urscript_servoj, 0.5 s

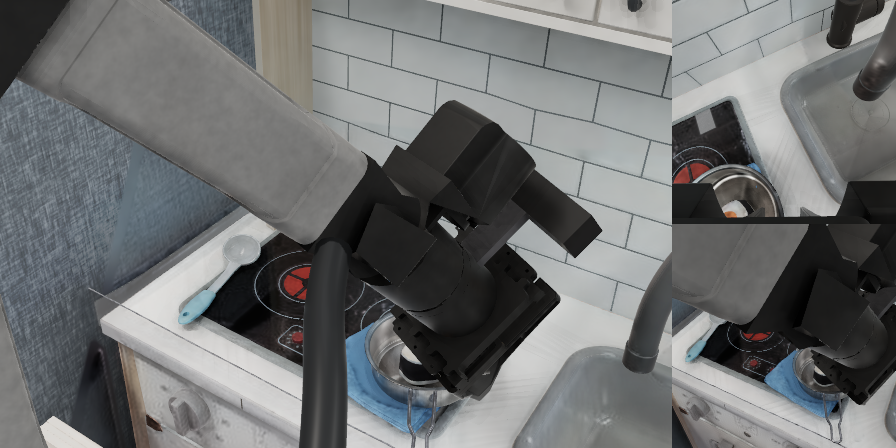R joints -21 90 44 -3 -2 7, 338 -118 44, 62 -20 -76, -42 -90 -10, 30. Camera -105 -299 513, 68 46 -57, 56 -83 0
servoj([-0.3658, 1.5697, 0.7663, -0.0587, -0.0317, 0.1197])
rq_move(152)

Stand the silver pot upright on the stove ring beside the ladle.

servoj([-0.3664, 1.6015, 0.7662, -0.0583, -0.0353, 0.1218])
rq_move(255)
